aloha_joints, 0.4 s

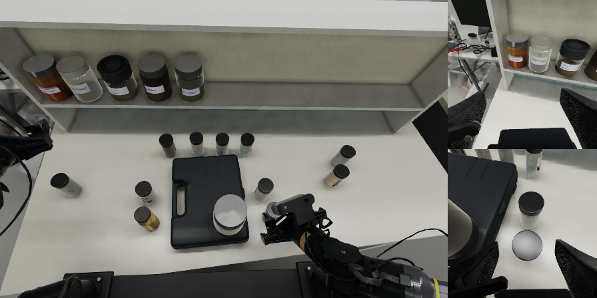R joints 63 49 -12 -51 40 83, 165 -192 115, 64 21 -74, 33 -95 2, 71. L joints 15 52 -40 -4 17 4, 298 375 309, 88 22 -41, 25 -97 1, 96. Camera 14 -21 694, 51 -5 -86, -5 -100 3
[0.269, 0.909, -0.702, -0.062, 0.304, 0.069, 0.97, 1.108, 0.855, -0.202, -0.893, 0.699, 1.455, 0.71]

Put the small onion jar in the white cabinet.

[0.269, 0.909, -0.702, -0.062, 0.304, 0.069, 0.97, 0.938, 1.036, -0.113, -1.302, 0.448, 1.806, 0.70]
